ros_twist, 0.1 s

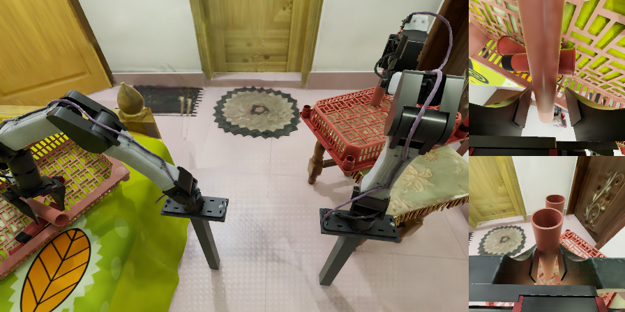R 479 -360 294, 97 -23 0, -23 -97 -1, 33. L -123 649 98, -30 8 -95, 89 -34 -31, 66. Camera -406 2 720, 66 16 -73, 16 -98 -7

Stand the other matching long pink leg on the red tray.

right_twist: {linear: {x: 0.002, y: 0.001, z: 0.005}, angular: {x: 0.00, y: 0.00, z: 0.00}}
right_gripper: {position: 0.000}
left_twist: {linear: {x: 0.000, y: 0.000, z: 0.000}, angular: {x: 0.00, y: 0.00, z: 0.00}}
left_gripper: {position: 0.067}
